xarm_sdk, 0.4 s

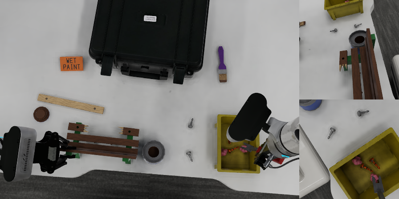R 266 -240 120, -1 -2 -100, 88 -47 0, 18. L 224 196 98, 14 -61 -78, -98 1 -19, 14. Camera 156 3 975, 23 2 -97, 10 -99 0
right.set_servo_cartesian([265.8, -240.0, 119.9, 180.0, 1.5, 61.8])
right.set_gripper_position(247)
left.set_servo_cartesian([223.5, 195.6, 97.9, -166.6, -36.4, -98.5])
left.set_gripper_position(194)

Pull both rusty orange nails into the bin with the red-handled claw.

right.set_servo_cartesian([266.0, -239.6, 119.9, 180.0, 1.5, 61.8])
right.set_gripper_position(0)
left.set_servo_cartesian([223.3, 196.1, 98.7, -166.6, -36.4, -98.4])
left.set_gripper_position(494)
